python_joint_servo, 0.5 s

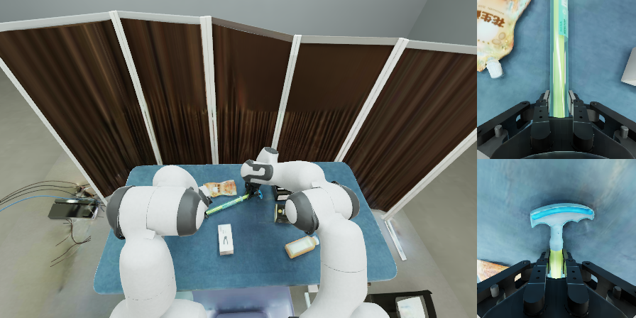R joints 9 43 9 -96 15 134 21, 619 -13 23, -14 26 -95, -88 -47 0, 16. L joints -1 20 -3 -139 -51 162 61, 496 215 22, 14 -26 -96, -88 -47 0, 26. Camera -74 60 1081, 67 -1 -74, 3 -100 3
right.servo_j([0.158, 0.757, 0.152, -1.667, 0.264, 2.332, 0.371])
right.gripper.move(0.016)
left.servo_j([-0.015, 0.348, -0.058, -2.431, -0.882, 2.833, 1.063])
left.gripper.move(0.026)

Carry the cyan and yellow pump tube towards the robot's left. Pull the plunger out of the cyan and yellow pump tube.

right.servo_j([0.180, 0.567, 0.182, -1.801, 0.266, 2.289, 0.434])
right.gripper.move(0.000)
left.servo_j([-0.016, 0.070, 0.027, -2.600, -0.701, 2.721, 0.930])
left.gripper.move(0.000)
